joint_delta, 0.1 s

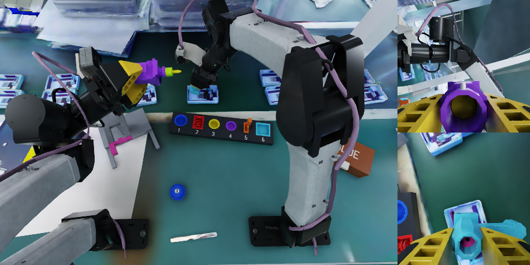R joints 21 125 102 -50 -22 -50, 434 0 85, 13 45 -88, 96 -27 0, 26. L joints 5 70 20 69 61 -96, 292 114 274, 55 -82 16, -25 3 97, 38. Camera 22 2 590, 41 -1 -91, -2 -100 0

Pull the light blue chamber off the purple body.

R501504495507498497474 L500500500500500500482
